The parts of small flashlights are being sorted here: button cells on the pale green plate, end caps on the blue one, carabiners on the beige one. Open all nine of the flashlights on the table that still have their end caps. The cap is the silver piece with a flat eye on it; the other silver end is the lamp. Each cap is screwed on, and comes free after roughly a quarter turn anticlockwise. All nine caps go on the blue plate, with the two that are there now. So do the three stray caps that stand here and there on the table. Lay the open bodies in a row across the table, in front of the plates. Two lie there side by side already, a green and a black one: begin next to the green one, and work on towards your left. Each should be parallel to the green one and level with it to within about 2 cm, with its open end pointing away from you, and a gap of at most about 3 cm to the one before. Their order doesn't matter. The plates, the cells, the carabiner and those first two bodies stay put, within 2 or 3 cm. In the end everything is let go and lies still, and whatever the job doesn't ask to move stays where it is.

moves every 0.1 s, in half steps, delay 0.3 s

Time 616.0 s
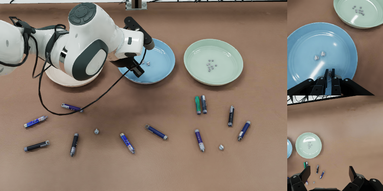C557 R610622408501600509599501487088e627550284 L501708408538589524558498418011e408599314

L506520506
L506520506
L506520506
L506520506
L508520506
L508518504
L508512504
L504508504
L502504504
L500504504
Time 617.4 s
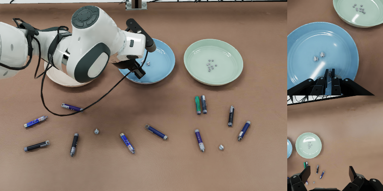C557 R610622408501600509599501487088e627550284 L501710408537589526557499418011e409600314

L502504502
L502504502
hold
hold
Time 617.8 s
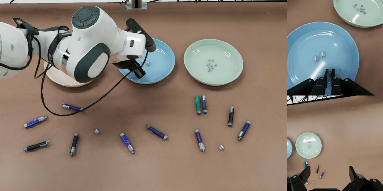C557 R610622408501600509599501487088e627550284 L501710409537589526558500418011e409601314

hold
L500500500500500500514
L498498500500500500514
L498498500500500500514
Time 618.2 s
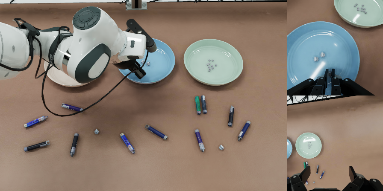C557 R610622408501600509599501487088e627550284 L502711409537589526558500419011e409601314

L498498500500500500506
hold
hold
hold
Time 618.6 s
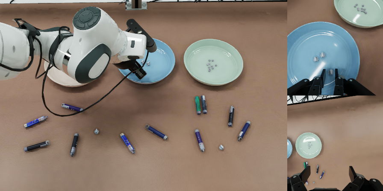C557 R610622408501600509599501487088e627550284 L502711409537589526558500419025e409601314

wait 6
L498466496496500502500
L496432494494500504500
L475412461486496514500
L455400426477494523500
L441420400475494527500
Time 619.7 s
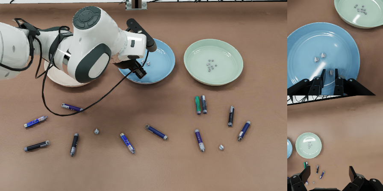C557 R610622408501600509599501487088e627550284 L502710409537589527558500419025e409600313

L432446386477494527500
L426472383479494525500
L437492406485496520500
L437500408485496518500
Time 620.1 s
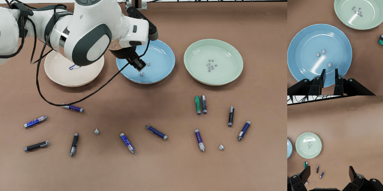C557 R610622408501600509599501487088e627550284 L499697404529594520561498421025e408591310

L435502406485496518500
L432500398485494520500
L443494414489496516500
L441490412489496516500
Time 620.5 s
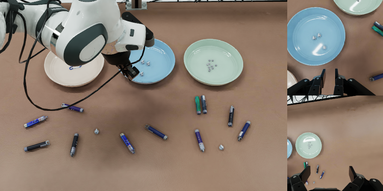C557 R610622408501600509599501487088e627550284 L492695392520597513563497423025e406581304

L439488406489496516500
L432490398489494516500
L443492414492496514500
L439492410492496512500
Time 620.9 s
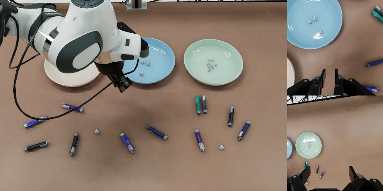C557 R610622408501600509599501487088e627550284 L485696380513599508566497425025e404575300

L437494408492496512500
L437496404492496512500
L443496412494496510500
L453504424494496508500
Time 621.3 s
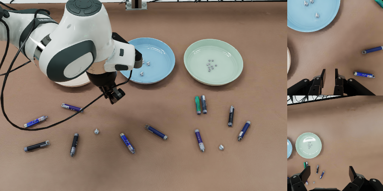C557 R610622408501600509599501487088e627550284 L479696372508600505568498427025e403570296

L462510437496498508500
L470516449496498506500
L475516457
L479514465
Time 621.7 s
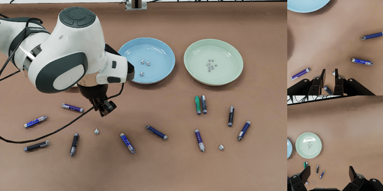C557 R610622408501600509599501487088e627550284 L473697362504600502570499428025e401566292

L481510469500498502500
L481508471
L483508471
L483506471500500502500
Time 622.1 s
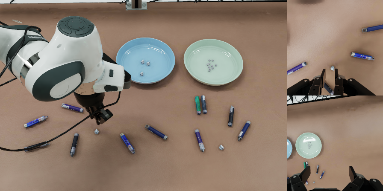C557 R610622408501600509599501487088e627550284 L470701358502600500571499429025e401565291

L485504473
L487500478
L489496482
L491494484
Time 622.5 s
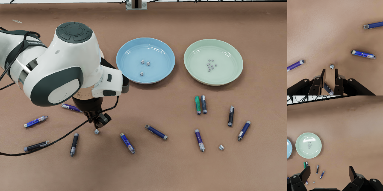C557 R610622408501600509599501487088e627550284 L469703356501600499572499430025e401565291

L490494486
L492492486
L494492490
L494494492
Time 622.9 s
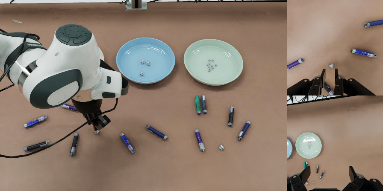C557 R610622408501600509599501487088e627550284 L468704355501600499572499430025e401565291

L496496494
L496498496
L496498496
L496498496
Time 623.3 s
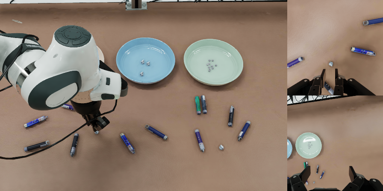C557 R610622408501600509599501487088e627550284 L468703354501600500571499430025e401564290

L498498496
L498496494
L498496494
L498496494
L498496496
L498498496
L498498496
L498498496
L498498496
L498498496
L498498496
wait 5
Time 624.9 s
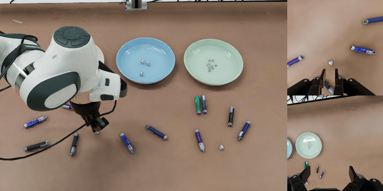C557 R610622408501600509599501487088e627550284 L467703353501600500571499430025e400564289

L506518506500500500514
L510532510500500500514
L512540512500500500513
L512548512
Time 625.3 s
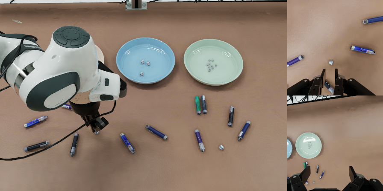C557 R610622408501600509599501487088e627550284 L467703353501600500571499430025e400564289

L512550512
L514548512
L514538514
L514534514
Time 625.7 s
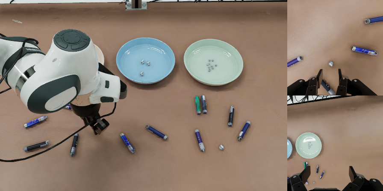C557 R610622408501600509599501487088e627550284 L467705353501600500571500430039e401565290

L513530516
L513530516
L515530517
L515532517
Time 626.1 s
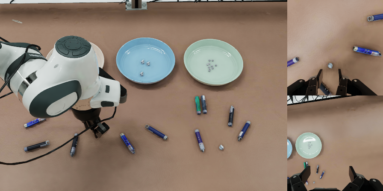C557 R610622408501600509599501487088e627550284 L467709353501600500571499430039e402566292

L515528517
L515524517
L513522516
L513518516
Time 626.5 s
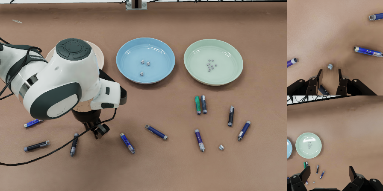C557 R610622408501600509599501487088e627550284 L467711353501600500571499430039e403567292

L512516514
L510514510
L510512510
L508510508
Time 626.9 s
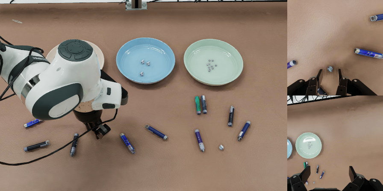C557 R610622408501600509599501487088e627550284 L468712354501600500571500430039e404568293

L508510508
L508510508
L508510508
L508510508
L506510508
L504508504
L502506502
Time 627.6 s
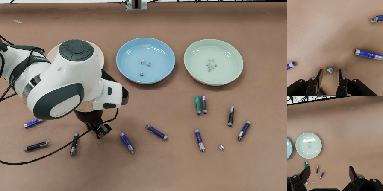C557 R610622408501600509599501487088e627550284 L468713354501600500571500430039e404569294

hold
hold
hold
hold
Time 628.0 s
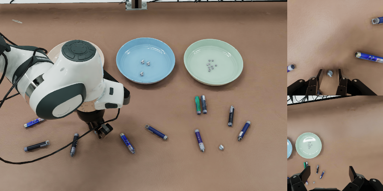C557 R610622408501600509599501487088e627550284 L469714355501600500571499430039e405570295

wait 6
L500498498498500502460
L500498500498500502460
L500498500500500500462
L502500500500500500477
L502500498500500500489
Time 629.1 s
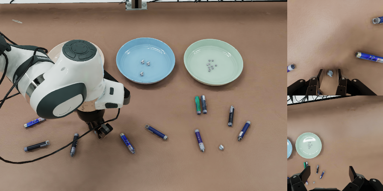C557 R610622408501600509599501487088e627550284 L469714355500600500571500430030e405570295

L502500498500500500489
L502500498500500500489
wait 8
L500466500
L500432502
L507396518502504496490
L515368533502508494490
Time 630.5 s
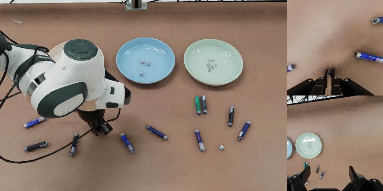C557 R610622408501600509599501487088e627550284 L469714355500600499571500430011e404570294

L522384551504510490490
L528414565502512488490
L532448571502512488490
L537478575500512486490
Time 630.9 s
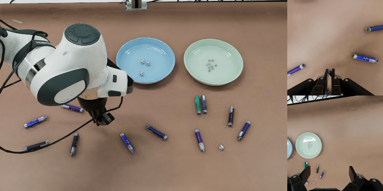C557 R610622408501600509599501487088e627550284 L471702359500600502570502429011e403567292

L545494582501512484490
L551502586501512484490
L544508562498508486490
L546510564501508484490
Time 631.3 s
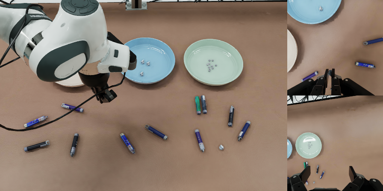C557 R610622408501600509599501487088e627550284 L474691371503600507567503426011e401566292

L548508568503510482490
L553504582507510480490
L544502566505508482490
L544506570505508480490
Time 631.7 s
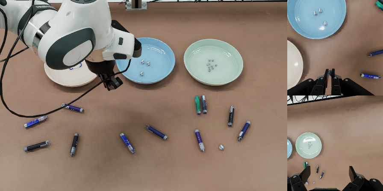C557 R610622408501600509599501487088e627550284 L479691381508599509565502424011e403571297

L547510576507508478490
L553510588511508474490
L544510568507506478490
L546518570509506476490
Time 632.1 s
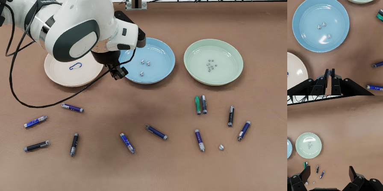C557 R610622408501600509599501487088e627550284 L484691391513598513562502422011e404577302

L547524574509508474490
L553528584513508470490
L545546576511506470490
L538558561511504472490
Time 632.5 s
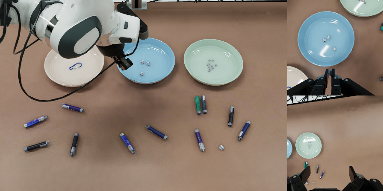C557 R610622408501600509599501487088e627550284 L489693401521596519561502421011e405583306

L530560547509504476490
L525542531505504480490
L519532521502502486490
L515522517500502488490
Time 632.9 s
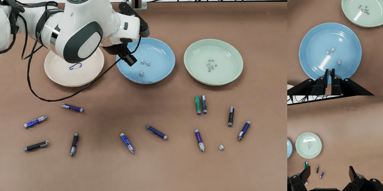C557 R610622408501600509599501487088e627550284 L493699410530592525559502420011e406592311

L512518512500502490490
L510516510500502490490
L510512510500502490490
L510514510500502492490
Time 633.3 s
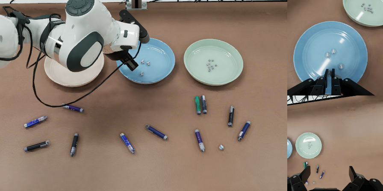C557 R610622408501600509599501487088e627550284 L495706412533591526559501419011e406598314

L510514510500502492490
L510516510502502492490
L510516508502502492490
L510512508502502492490
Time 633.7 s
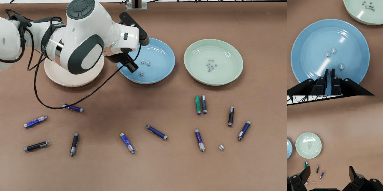C557 R610622408501600509599501487088e627550284 L495709413533591526559501419011e406599315

L510506508502502492490
L510500510502502492490
L510498510502502492490
L508498510500502492490
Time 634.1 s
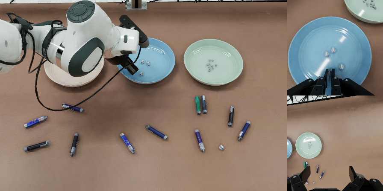C557 R610622408501600509599501487088e627550284 L495711412534591526559501419011e407601315

L508498508500502492490
L508498508500502492490
L508500508500502494490
L508500508500502494490
L508500508500502494490
L508500506500504494490
L508500506500504494490
L506500504500502494490
L506500504500500494490
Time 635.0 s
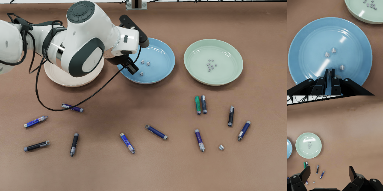C557 R610622408501600509599501487088e627550284 L495711413534590526559501419011e407601315

L506498504500500494490
L506498504500500494490
L506498504500500494490
L506498504500500494490
L506498504
L504500502
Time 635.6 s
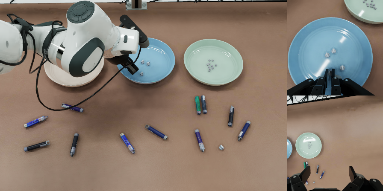C557 R610622408501600509599501487088e627550284 L495711413535590526559501419011e407602315

hold
hold
hold
hold
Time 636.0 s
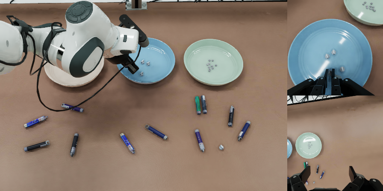C557 R610622408501600509599501487088e627550284 L496711414536589526559500419011e407602315

R487520482498488500460 L500500500500502498514
R473540463498478498460 L500500500500502498514
R471546457498474498460 L498500500500500498514
R466554445498472498469 L498500502500500500506
R466556435498468498483
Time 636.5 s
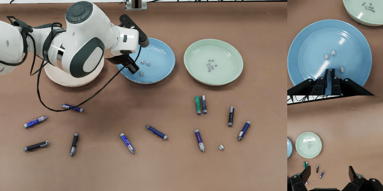C557 R609623408501600508599500489079e627550284 L496711414537589526558500419015e407602315

R465556425500464498493
R476540435500472498500
R476542433502472498500 L496480500498500500500
R474544431502472498500 L496458498496502500500
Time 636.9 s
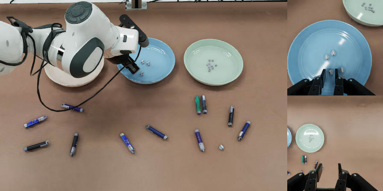C557 R603632403500600506600500503040e626550282 L497711414537589526558500419025e407602315

R471552427500468498500 L496438498
R476544437500474498500 L492440494494502500500
R476546437502474498500 L488426488490508500500
R474548435502474498500 L487416484486512498500
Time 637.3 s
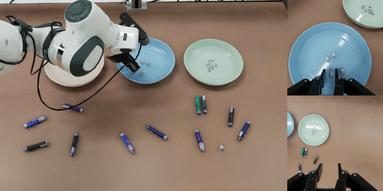C557 R597640394500600504598500518040e626548277 L497708415539588526558499419025e406601316

R470554429502470498500 L485404481482516495500
R478542439502476498500 L483420483486512498500
R478542437502476498500 L477422475486514498500
R476544435502476498500 L473424465486516498500
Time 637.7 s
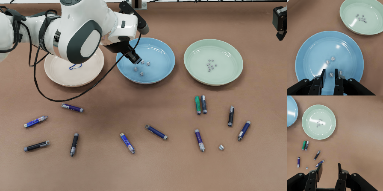C557 R592648388500600503596500528040e626547275 L498699415541588522555495417025e403598316

R472550431502474498500 L472420455484518495500
R478540439502478498500 L471434459486514498500
R478542439502478498500 L460442445486516498500
R478544437502478498500 L448452430486518498500
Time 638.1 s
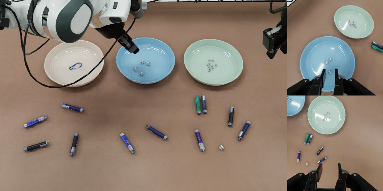C557 R587656380500600502592500539040e625547273 L496687414546588513548488413025e398593316

R474550433502476498500 L439454414486522498500
R480540441502480498500 L443464422488518500500
R480542439502480498500 L435468416490518502500
R478544439504480500500 L431472410490520500500
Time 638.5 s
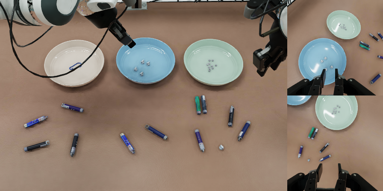C557 R582664373500600501588500548040e624546272 L493678410552586504540480410025e392589316

R474552435504480500500 L427472399488522500500
R480542445502484500500 L435480412490518502500
R480546443502484498500 L429482411490520500500
R476548443502484500500 L429482407492522498500
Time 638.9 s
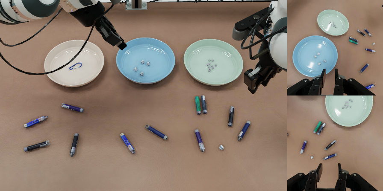C557 R577671365500600500583500555040e623546271 L487672403556583495530475408025e384582314

R470558441502482500500 L425482399492524498500
R478550451502484500500 L433488412492518500500
R476558451500484498500 L433488414494518502500
R474562451500486498500 L435488414494520500500
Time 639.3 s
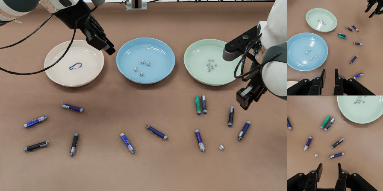C557 R572678357500600500580500561040e622546271 L480668394559580486518470406025e376577311

R472568451502486498500 L435488412494520498500
R475560457502488498500 L441492422494516500500
R483560465502490498500 L452500440496510504500
R491554476502494498500 L466506455498506508500
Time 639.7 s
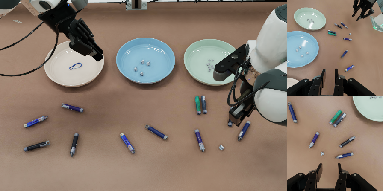C557 R567686349500600499576501566040e620547272 L474665386561576478507467406025e370572308

R495550482 L479508461498502510500
R495544484502496498500 L483506465498502510500
R495538484 L483506467498500510500
R494532486 L481506469498500510500
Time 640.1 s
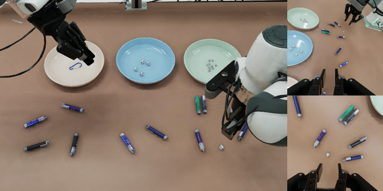C557 R564694345499600499572501570040e617549275 L469663381562574474501466406025e366570306

R496528488 L479508471498500510500
R498526488 L479508471498500510500
R498524488502498498500 L479508471498500510500
R498524486 L479508471498500510500
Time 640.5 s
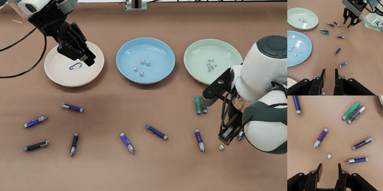C557 R563699343500600499571501571040e615550279 L470663381562574474500466406025e366570306

R498520488 L479508471498500510500
R500516490 L479506475500500508500
R500510492 L483504483500498508500
R502508494 L486500492
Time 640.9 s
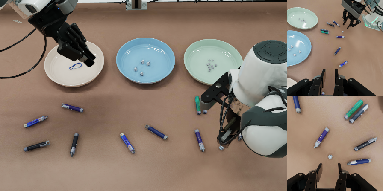C557 R562702342500600498570501571040e614551280 L469664379561574473500466406025e366569305

R502506494 L492500498
R502506494 L496502500
R502506494 L496502502
R502506494 L498502502
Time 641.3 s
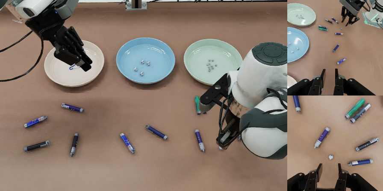C557 R562702342500600498570501571040e614551281 L468664377559576473500466406025e367567303

R502506492 L498502504
R500504494
R500502496
hold
